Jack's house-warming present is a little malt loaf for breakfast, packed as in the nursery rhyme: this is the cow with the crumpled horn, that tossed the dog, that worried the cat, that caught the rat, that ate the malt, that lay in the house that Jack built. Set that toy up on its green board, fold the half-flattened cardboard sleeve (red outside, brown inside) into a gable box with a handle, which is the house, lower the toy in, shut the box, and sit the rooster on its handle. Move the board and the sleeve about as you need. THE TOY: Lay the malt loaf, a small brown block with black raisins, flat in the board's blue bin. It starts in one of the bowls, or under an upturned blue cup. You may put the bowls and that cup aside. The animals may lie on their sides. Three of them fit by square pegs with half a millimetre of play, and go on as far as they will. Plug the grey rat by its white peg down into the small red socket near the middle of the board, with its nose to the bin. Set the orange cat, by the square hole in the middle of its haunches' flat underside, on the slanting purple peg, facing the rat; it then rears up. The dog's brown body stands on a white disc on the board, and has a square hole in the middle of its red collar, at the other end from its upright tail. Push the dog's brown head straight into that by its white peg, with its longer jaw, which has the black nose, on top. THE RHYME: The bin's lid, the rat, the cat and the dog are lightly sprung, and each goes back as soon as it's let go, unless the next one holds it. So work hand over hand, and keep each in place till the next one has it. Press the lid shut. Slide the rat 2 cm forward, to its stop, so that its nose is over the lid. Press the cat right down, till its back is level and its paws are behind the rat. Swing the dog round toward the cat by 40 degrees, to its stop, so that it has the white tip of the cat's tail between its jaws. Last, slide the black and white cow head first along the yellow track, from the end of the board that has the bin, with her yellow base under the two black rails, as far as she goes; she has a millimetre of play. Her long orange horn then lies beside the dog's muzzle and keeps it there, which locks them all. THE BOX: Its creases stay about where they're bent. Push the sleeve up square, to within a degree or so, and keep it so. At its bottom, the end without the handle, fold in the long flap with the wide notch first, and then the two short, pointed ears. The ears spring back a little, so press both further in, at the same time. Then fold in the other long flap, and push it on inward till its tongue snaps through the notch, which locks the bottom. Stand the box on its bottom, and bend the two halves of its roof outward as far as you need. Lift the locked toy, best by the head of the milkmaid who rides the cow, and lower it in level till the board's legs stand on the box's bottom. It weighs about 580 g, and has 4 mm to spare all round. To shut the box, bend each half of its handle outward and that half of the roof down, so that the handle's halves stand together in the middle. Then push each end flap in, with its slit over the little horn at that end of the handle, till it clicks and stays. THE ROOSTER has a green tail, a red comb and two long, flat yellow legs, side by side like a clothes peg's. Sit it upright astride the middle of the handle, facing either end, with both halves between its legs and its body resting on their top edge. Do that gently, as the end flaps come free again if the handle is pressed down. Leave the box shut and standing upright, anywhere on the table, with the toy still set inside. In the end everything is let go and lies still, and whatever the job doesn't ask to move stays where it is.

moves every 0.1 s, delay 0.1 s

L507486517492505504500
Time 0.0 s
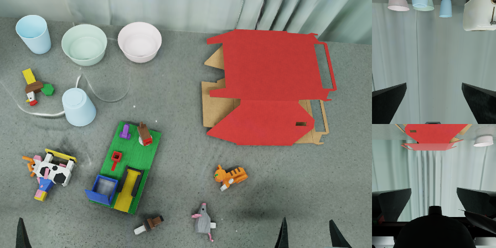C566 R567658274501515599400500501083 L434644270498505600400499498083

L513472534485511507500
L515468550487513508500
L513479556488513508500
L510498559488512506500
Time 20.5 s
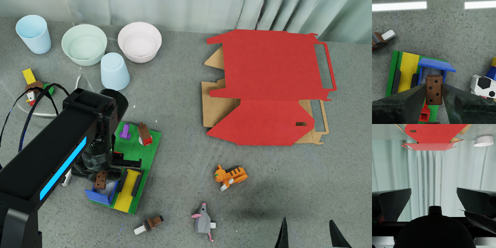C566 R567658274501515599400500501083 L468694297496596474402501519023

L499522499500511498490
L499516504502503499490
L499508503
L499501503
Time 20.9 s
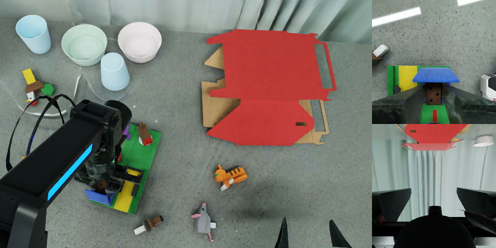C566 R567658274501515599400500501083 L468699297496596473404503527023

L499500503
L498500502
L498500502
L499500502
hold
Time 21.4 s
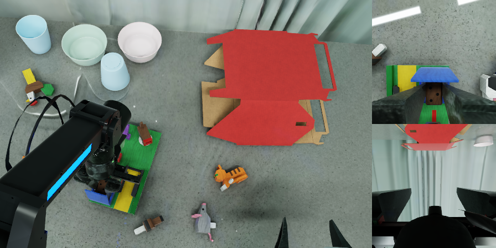C566 R567658274501515599400500501083 L467699297496596474404503527023

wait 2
L500503501
L500505501
L500508501
L500510499
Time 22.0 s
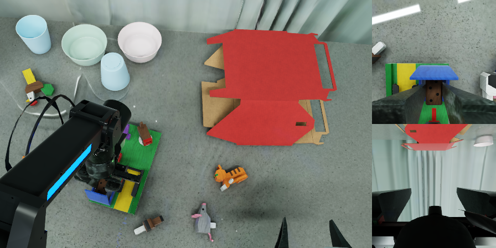C566 R567658274501515599400500501083 L468700298496597475404503528023

L499509498
L499509499
L500509499
L499509499
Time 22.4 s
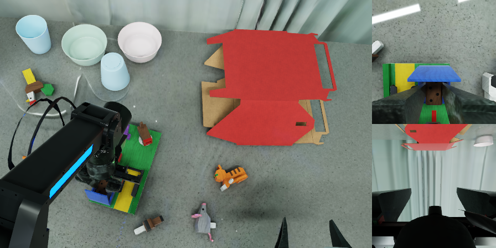C566 R567658274501515599400500501083 L468702298496597475404503528023

L499509498
L499510499
L500509499
L500506499
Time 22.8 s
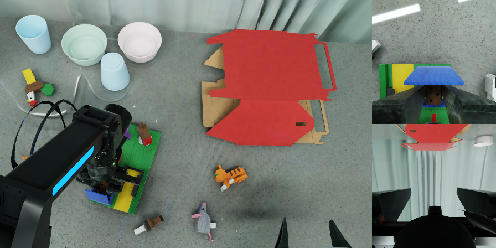C566 R567658274501515599400500501083 L468705298496597475404503528023

L500503498
L499502498
L499502498
L500502499
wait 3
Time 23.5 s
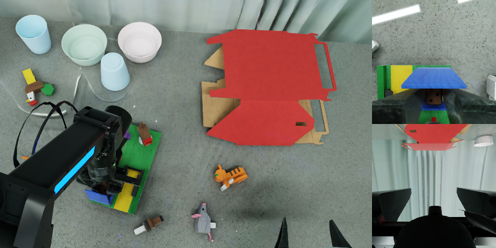C566 R567658274501515599400500501083 L468706298496597475404503528023

hold
R499500501499500502482 L500500500500500500514
R498501501497500504482 L500500500500500500505
R497501501496500506471 L501491502
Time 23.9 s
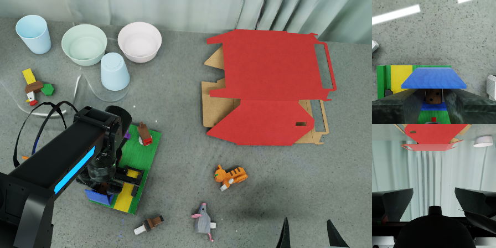C566 R567659274501516599400499501072 L468706298496597475404503528027

R497498501497500507480 L501482504
R495495502495500510477 L503470507501502498500
R493494503494499513486 L504461509502504497500
R489499504488500520492 L509468512507514489513
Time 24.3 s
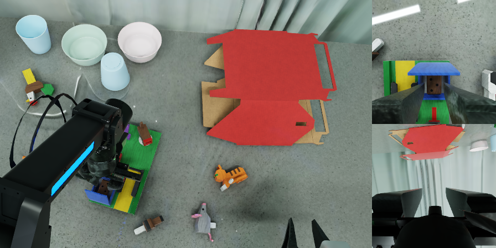C566 R565661274499524597401490501039 L468699300496597476404503529028

R485505506483501527500 L512481512511523483513
R483509507479503530500 L515490515514529479508
R482511507478505530500 L516491518517531479500
R482512508478507529500 L516489518520532480500
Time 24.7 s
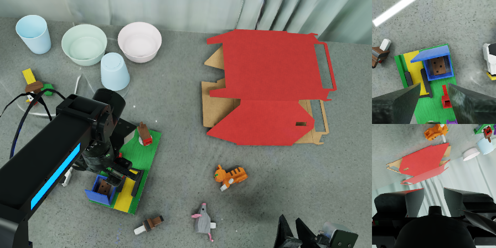C566 R559667276489548587410458512035 L473692305512599489420516558040

R482513508477509528500 L516488518522532482500
R482514508476511526500 L516487517524532484500
R482516509475512525500 L515486516525532485500
R482519508475514523500 L514483515526532487500
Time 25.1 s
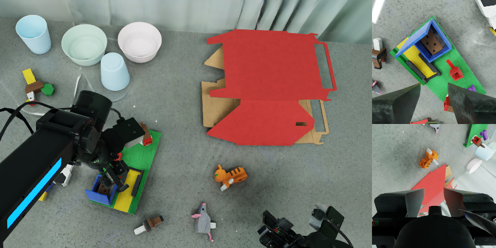C566 R553673277481567572428441536035 L477689308528596504447512584040

R482520508474516521500 L514481514528532488500
R482522507473518519500 L513480512529531490500
R483524506473519517500 L513479510530530491500
R483527503472520515500 L511478508531529493500
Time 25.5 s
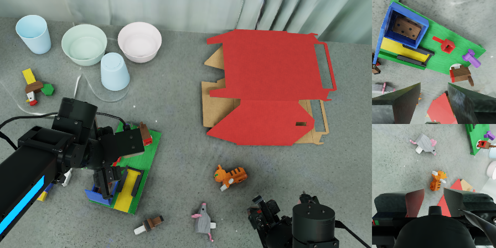C566 R546684279473584547457446572035 L482683311545586521486483598040

R483529503472521513500 L511476506532529494500
R483531501471522511500 L510475504533528495500
R484533499471522509500 L509475502534528496500
R484534495471523507500 L508475499535526498500
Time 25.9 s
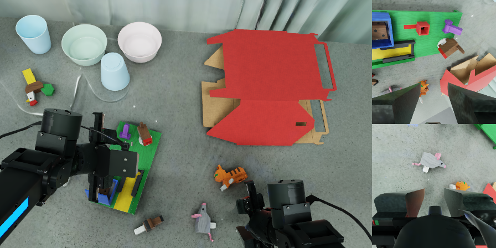C566 R539696279469593521485473595035 L484676311559574534515449584040

R484535493470523505500 L507475497536525499500
R490521495481515503500 L507474494537524500500
R497507499492508501500 L506474493537523501500
R499499502498502500500 L505475490537522502500
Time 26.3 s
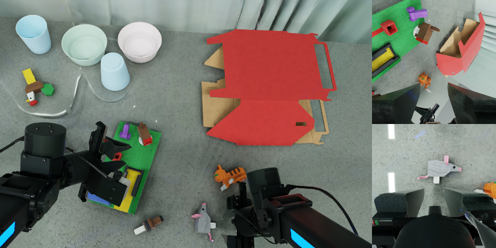C566 R536706277467594504505498600035 L486670307569558543536421549040

L504476488538522503500
L504478485538520504500
L503479483539519504500
L503481481539518504500
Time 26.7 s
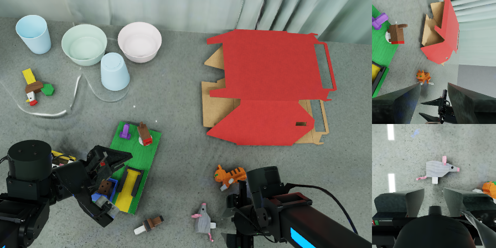C566 R536705278467594504505498600035 L486665300577542548547412501040

L502481480540518505500
L502503484533514504500
L502525488525511503500
L501521493514506502500
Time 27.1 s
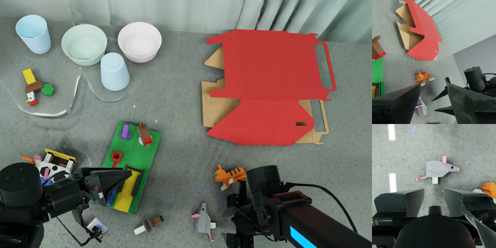C566 R536705277467594503505498600035 L486670293583529547549422461040

L501501497509503500500
L501492500505502499500
L501496499
L501497498
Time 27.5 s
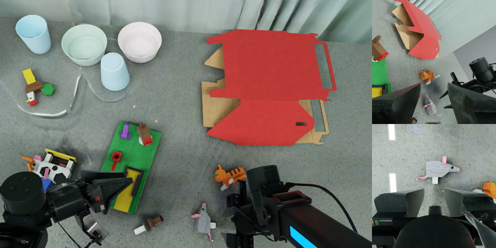C566 R536705277467594503505498600035 L486671293584526547549425455040

L501498498
L500499498
hold
hold
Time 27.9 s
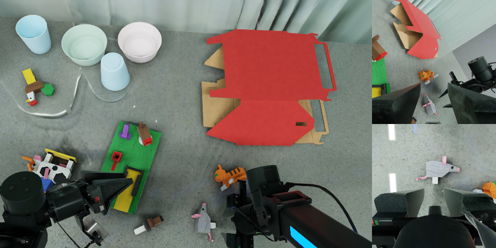C566 R536705277467594503505498600035 L486671292585526546548425455040

hold
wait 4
R497507501
R494512502500501500500
R494513503
